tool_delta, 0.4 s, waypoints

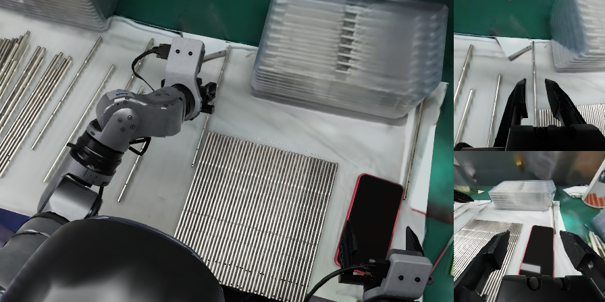R 218 636 72, 9 33 94, 99 4 -11, 80. L -39 680 321, 30 74 60, 95 -17 -27, 29. Camera 747, 0 96 29, 100 0 0

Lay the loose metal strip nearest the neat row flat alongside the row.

L481504519503490501494
